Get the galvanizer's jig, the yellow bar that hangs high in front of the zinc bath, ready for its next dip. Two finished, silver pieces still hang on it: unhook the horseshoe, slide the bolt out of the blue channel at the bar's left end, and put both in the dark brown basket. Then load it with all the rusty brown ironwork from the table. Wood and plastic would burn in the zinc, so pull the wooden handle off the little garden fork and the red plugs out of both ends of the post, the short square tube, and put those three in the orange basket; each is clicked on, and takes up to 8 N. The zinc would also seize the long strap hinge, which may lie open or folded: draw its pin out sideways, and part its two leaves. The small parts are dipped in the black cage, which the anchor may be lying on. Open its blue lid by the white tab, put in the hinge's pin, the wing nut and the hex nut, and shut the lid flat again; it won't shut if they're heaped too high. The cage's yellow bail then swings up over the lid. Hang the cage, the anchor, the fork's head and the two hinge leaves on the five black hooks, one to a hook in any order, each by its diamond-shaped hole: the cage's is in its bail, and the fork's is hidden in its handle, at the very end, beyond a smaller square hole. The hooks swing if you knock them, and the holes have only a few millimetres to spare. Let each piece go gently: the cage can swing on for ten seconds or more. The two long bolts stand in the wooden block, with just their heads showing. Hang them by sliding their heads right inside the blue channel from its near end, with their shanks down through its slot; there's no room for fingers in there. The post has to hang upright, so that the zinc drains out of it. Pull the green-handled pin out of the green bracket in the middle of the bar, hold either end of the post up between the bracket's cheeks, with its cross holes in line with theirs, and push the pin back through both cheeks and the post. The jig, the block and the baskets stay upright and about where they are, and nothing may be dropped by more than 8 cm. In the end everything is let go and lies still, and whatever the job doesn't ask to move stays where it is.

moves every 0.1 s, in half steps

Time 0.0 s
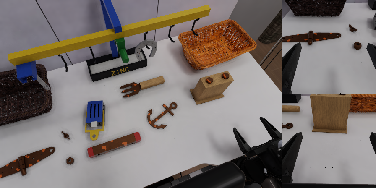C563 R587637292466507594594499535097 L431637236464511593593501536097

L493472512501500496500
L485446527501502492500
L485426554496504488492
L493422579493510484492
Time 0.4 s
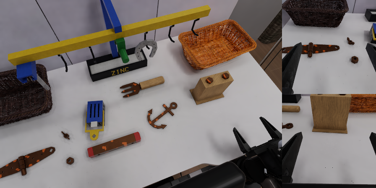C563 R587637292466507594594499535097 L429625241465508593593496535092

L494432598491504486491
L503442613491506486494
L537458630492512488492
L547468634491508490495
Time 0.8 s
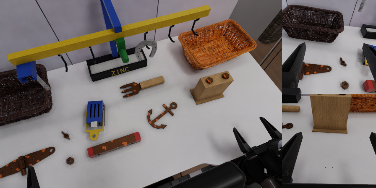C563 R587637292466507594594499535097 L427613254464509593592488537084

L574486636490512492493
L582496633490508492495
L599512622491510495493
L607522612493508497500
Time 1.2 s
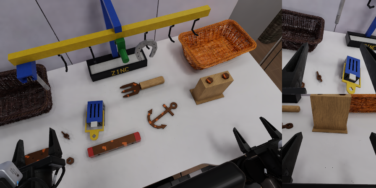C563 R587637292466507594594499535097 L441607278468511594592480533075

L616536594493508497494
L620542583493508497500
L624544572494506500493
L625544566497506501495
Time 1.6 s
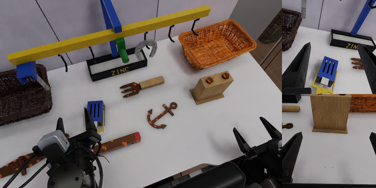C563 R587637292466507594594499535097 L460610291470511595592476532068

L630542563499506504491
L628540563498504506493
L625530570500502511488
L619524574501502513491
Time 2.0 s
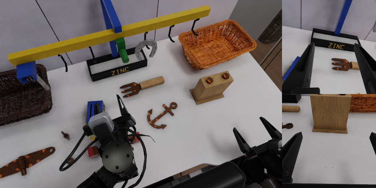C563 R587637292466507594594499535097 L478611301471508595592477530057

L609516585501500513484
L599510592502498516488
L586510593502496516484
L578518592502494518489
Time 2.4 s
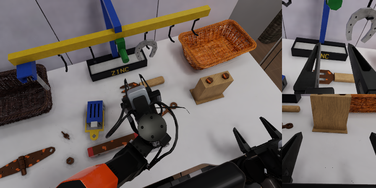C563 R587637292466507594594499535097 L496608317469502595594482531039

L549526577499496513492
L524530565
L501526554497498501500
L493514545
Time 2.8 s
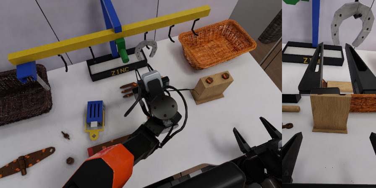C563 R587637292466507594594499535097 L502610330467500594594487533031

L494510526
L499508513
L502508505
L503508503
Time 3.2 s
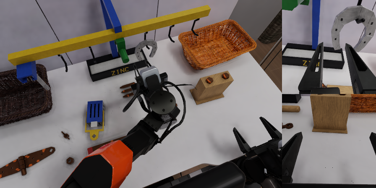C563 R587637292466507594594499535097 L501610332467500594593487533031

L501508503
L501506503
L501506503
L501504503
hold
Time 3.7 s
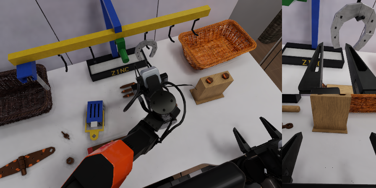C563 R587637292466507594594499535097 L501611333467500594594487533031

hold
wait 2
L497500514
L494500528501498498500
L490502531
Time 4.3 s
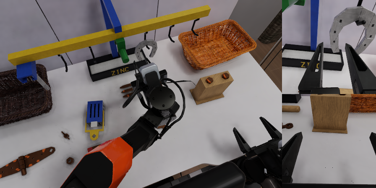C563 R587637292466507594594499535097 L501610336466500594593486533031

L492506527
L495506518
L497504514
L497502514
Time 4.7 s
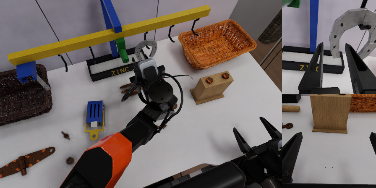C563 R587637292466507594594499535097 L500611339466500594593486533031

L494502515
L494502515502498501500
L494502515
L498504510499500502469
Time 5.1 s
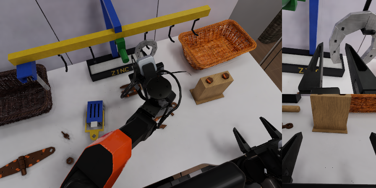C563 R587637292466507594594499535097 L499611342466499594593486534025

L499504504499500502469
L500500500500500500482
L500500500500500500487
L500500500500500500487
L501500498500500500487
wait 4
L500488500
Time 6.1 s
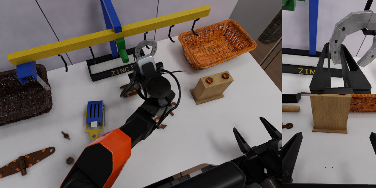C563 R587637292466507594594499535097 L498611342466499594593486534014

L500478500
L502472501
L500470500
L503474486
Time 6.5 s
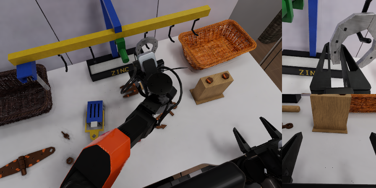C563 R587637292466507594594499535097 L499609343466500594593487534014

L508480473
L513484462
L518490460
L516490463
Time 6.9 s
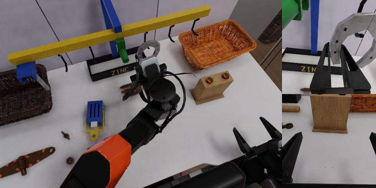C563 R587637292466507594594499535097 L500607337465500594593487534014

L509490476
L508490479
L505492481
L508492479
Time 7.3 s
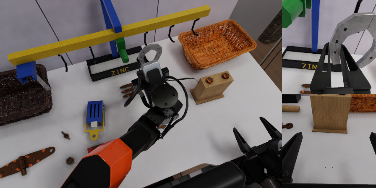C563 R587637292466507594594499535097 L501607334465500594593487534014

L507492481
L507492481
L507492481
L507494488
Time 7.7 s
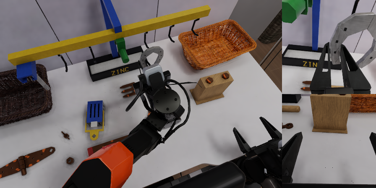C563 R587637292466507594594499535097 L502607331466500594593487534014

L505494491
L502494494
L501494496
L501496496
L501496496
L501496496
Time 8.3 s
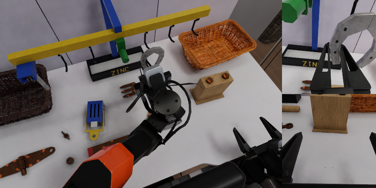C563 R587637292466507594594499535097 L503606330466500594593486534014

hold
hold
hold
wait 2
L486502471498504516490
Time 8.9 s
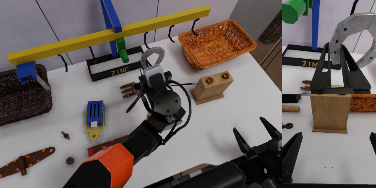C563 R587637292466507594594499535097 L503606330466500594593486534014

L472504444495508535490
L452500424492512538490
L438492416491512535490
L410484422485508527490
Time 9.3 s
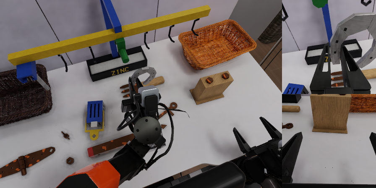C563 R587637292466507594594499535097 L494610316473499596595518527014

L393480433479506515490
L375476447474500505490
L362472457473494498490
L359472465472492494490
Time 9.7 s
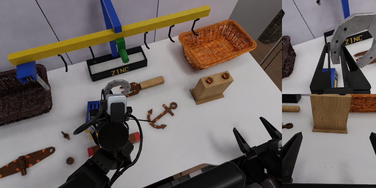C563 R587637292466507594594499535097 L474611307475519595594529519014

L360474467471492491490
L360474469471490491490
L361474472471488491490
L361478472471486491490
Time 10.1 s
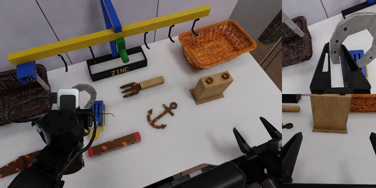C563 R587637292466507594594499535097 L450611302474542587595529514014

L362484474471488493490
L362488474468488494490
L359492475468486494490
L359500486467486496490
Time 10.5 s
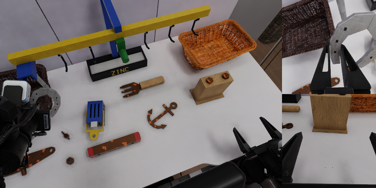C563 R587637292466507594594499535097 L427609296473561575595528512014

L360510497466486500490
L363528515464486505490
L366540530465486508490
L376554548466488510490
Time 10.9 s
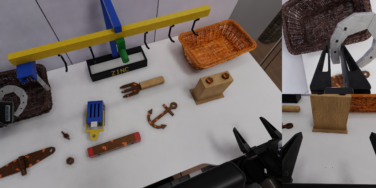C563 R587637292466507594594499535097 L406609298466571561593535511014

L384564560467490513490
L394570568469492514490
L400574570471494514490
L421578559475496510490
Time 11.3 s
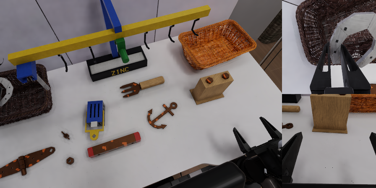C563 R587637292466507594594499535097 L386617310454576546587549507014

L439586547479496505490
L459602533481496499490
L473610526482498495490
L479614522486498492490
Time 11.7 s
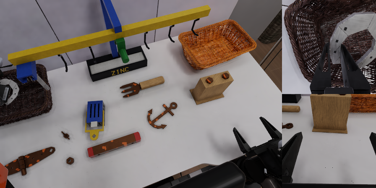C563 R587637292466507594594499535097 L379633317453580538587550503014

L482620519486498492490
L485606511488498493490
L490590505491498495490
L492554499494498498516
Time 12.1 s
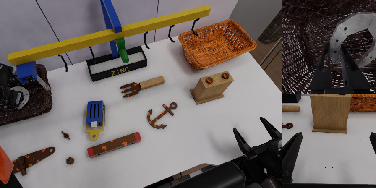C563 R587637292466507594594499535097 L377651320455583532588547500014

L495522496496498499516
L494502498501498498513
L496500499
L495504496
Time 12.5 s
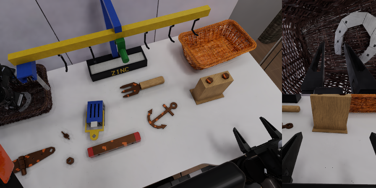C563 R587637292466507594594499535097 L377652320455584532588547500027

L495502496
L494502498
L498502499
L499502497
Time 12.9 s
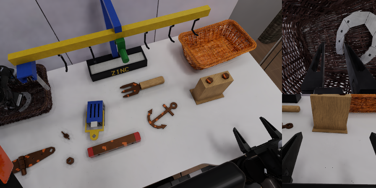C563 R587637292466507594594499535097 L377652320455584532588547501027

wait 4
L504472495501502503500
L506442490505502504500
L508404484509500505500
L511376483514500508500
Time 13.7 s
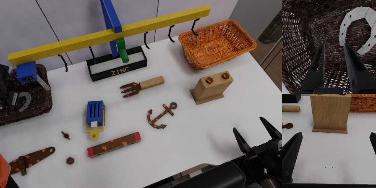C563 R587637292466507594594499535097 L378642317455583534588548501027

L516366487521500508500
L521370489524500505500
L531396497532502502500
L540422503537504499500
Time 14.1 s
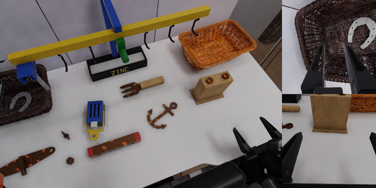C563 R587637292466507594594499535097 L381622316453575547587548510027

L558444488541506494500
L573448479546508492500
L590454451550510494500
L599456433554512493500
